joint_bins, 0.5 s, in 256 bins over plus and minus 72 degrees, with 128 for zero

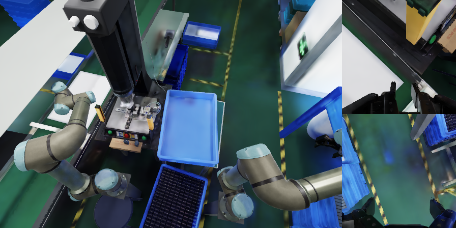R joints 25 -92 85 -83 -90 -39, 320 -758 382, 0 0 -100, 43 90 0, 88. L joints 118 -78 103 -114 -91 -99, 410 748 156, -2 -4 -100, -79 -61 4, 28. Camera -110 -15 1270, 50 9 -86, 18 -98 0

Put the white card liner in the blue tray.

128 128 128 128 128 128 255 123 161 87 139 122 65 66
